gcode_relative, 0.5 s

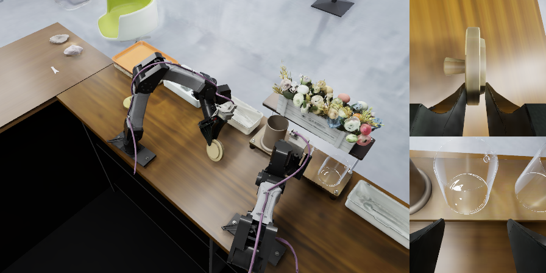R 287 -277 138, 94 -5 -34, -4 -100 3, 71. L 197 34 86, -47 -74 -49, -86 26 45, 21. Camera -430 -443 1092, 49 40 -78, 63 -78 -1

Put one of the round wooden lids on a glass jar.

T1 G91 G1 X-46.6 Y13.5 Z61.1 A5.5 B-5.4 C25.0 S48.6
T2 G91 G1 X39.8 Y-62.5 Z35.1 A-27.5 B-39.0 C1.5 S0.0
